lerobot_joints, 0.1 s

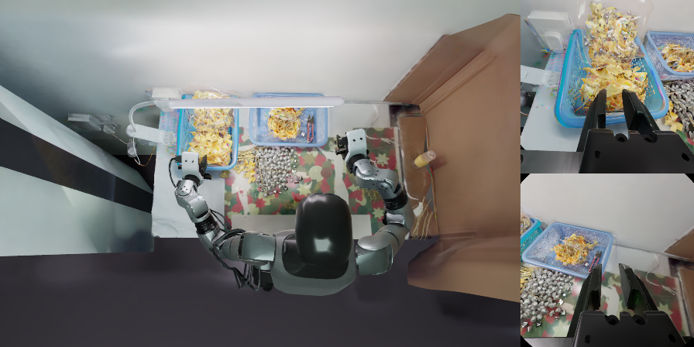R joints -49 -41 8 -25 91 64 -49, 353 -93 183, 82 26 -51, 30 -95 -1, 22. L joints -11 37 47 -16 -9 61 -51, 273 348 109, 85 -8 -52, -5 -100 8, 20. Camera 2 133 1129, 22 2 -98, 8 -100 0
{"right_j1.pos": -49.3, "right_j2.pos": -41.1, "right_j3.pos": 7.7, "right_j4.pos": -25.1, "right_j5.pos": 91.1, "right_j6.pos": 64.1, "right_j7.pos": -48.7, "right_grip.pos": 27, "left_j1.pos": -10.8, "left_j2.pos": 37.0, "left_j3.pos": 46.7, "left_j4.pos": -15.7, "left_j5.pos": -8.6, "left_j6.pos": 61.4, "left_j7.pos": -50.6, "left_grip.pos": 24}

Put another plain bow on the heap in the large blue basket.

{"right_j1.pos": -49.3, "right_j2.pos": -41.1, "right_j3.pos": 7.7, "right_j4.pos": -25.1, "right_j5.pos": 91.1, "right_j6.pos": 64.1, "right_j7.pos": -48.7, "right_grip.pos": 26, "left_j1.pos": -24.9, "left_j2.pos": 37.0, "left_j3.pos": 38.9, "left_j4.pos": -2.0, "left_j5.pos": -1.3, "left_j6.pos": 67.0, "left_j7.pos": -37.5, "left_grip.pos": 16}
